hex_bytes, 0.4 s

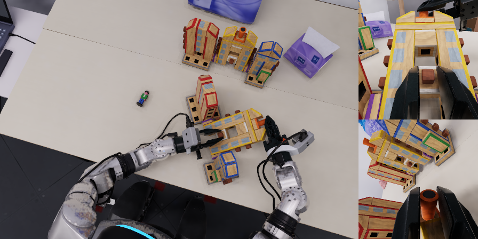R 254 743 219, -9 27 96, 51 84 -19, 18. L 116 784 188, 97 1 23, 23 2 -97, 18. Camera 857, 0 96 29, 100 0 0

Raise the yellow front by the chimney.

8018088007F47FF801D1683B8078197FE82680B8F7
